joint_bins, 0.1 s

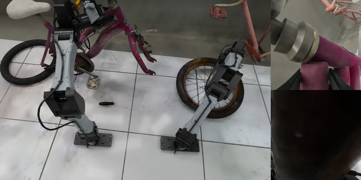R joints -31 135 115 -41 -12 87, 505 -501 74, 51 -8 -86, -77 41 -49, 57. L joints 8 92 103 -20 61 43, 425 136 476, 59 -81 -7, -68 -44 -58, 33. Camera -188 -11 918, 49 3 -87, 6 -100 0

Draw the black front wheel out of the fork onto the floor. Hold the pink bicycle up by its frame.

128 128 128 128 128 128 41 127 128 129 126 127 129 1
